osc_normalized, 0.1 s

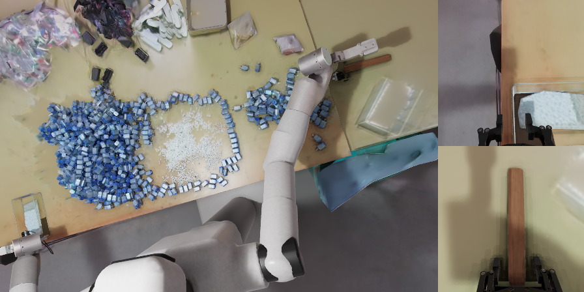R 458 -610 5, -2 -53 -85, -100 3 0, 49. L 178 809 93, 0 74 -67, 100 0 0, 33. Camera 221 -302 1116, 10 19 -98, -28 -94 -21

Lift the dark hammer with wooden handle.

[0.007, 0.012, -0.004, 0.010, -0.007, -0.002, -0.43, -0.003, -0.006, 0.011, 0.000, 0.000, 0.000, 0.02]
